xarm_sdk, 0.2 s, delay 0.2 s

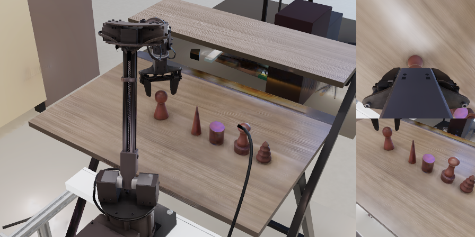R 330 159 76, 1 1 -100, 68 -73 0, 49. Camera -452 -395 680, 68 44 -59, 54 -84 0
arm.set_servo_cartesian([329.7, 158.8, 75.8, -179.7, -0.8, 42.9])
arm.set_gripper_position(830)

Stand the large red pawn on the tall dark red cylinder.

arm.set_servo_cartesian([328.6, 157.9, 60.5, -179.7, -0.6, 42.9])
arm.set_gripper_position(850)
